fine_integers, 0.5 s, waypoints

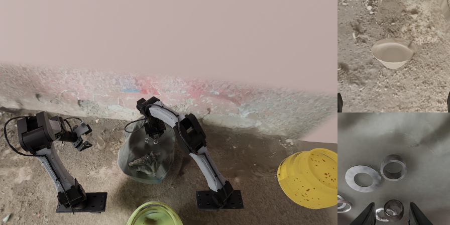R 323 -16 265, -15 -5 -99, 26 -96 1, 31. L 355 394 165, 28 -40 -87, -80 -59 1, 97. Camera -149 -49 1232, 54 -3 -84, -2 -100 3
32255,-1558,26467,30739,4128,-2502,3115,35465,39375,16459,25226,-12673,6560,9687

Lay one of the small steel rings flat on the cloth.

32239,-1639,25759,30682,4395,-2478,2312,35420,39385,16377,25209,-12627,6721,9810
